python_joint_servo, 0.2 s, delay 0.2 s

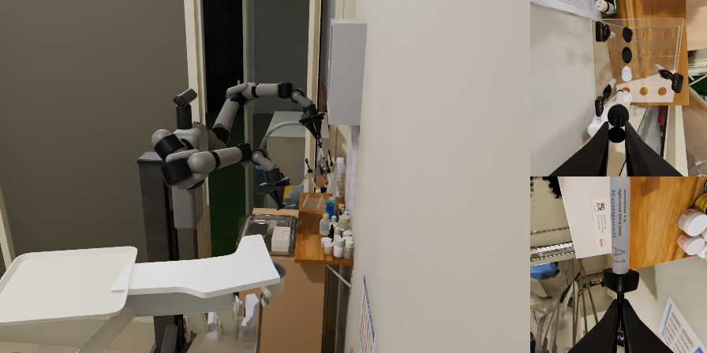R joints 43 114 91 -149 14 62 -88, 385 -244 149, 28 -23 -93, 96 -2 29, 4. L joints 31 138 84 -106 51 25 -74, 511 158 296, 32 -20 -93, -92 16 -35, 13. Camera 487 -1752 810, -10 93 -34, 99 10 0
right.servo_j([0.750, 1.997, 1.583, -2.605, 0.251, 1.083, -1.537])
right.gripper.move(0.004)
left.servo_j([0.535, 2.402, 1.467, -1.852, 0.890, 0.437, -1.287])
left.gripper.move(0.013)

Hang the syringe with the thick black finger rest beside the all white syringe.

right.gripper.move(0.000)
left.servo_j([0.559, 2.350, 1.456, -1.892, 0.852, 0.421, -1.264])
left.gripper.move(0.007)
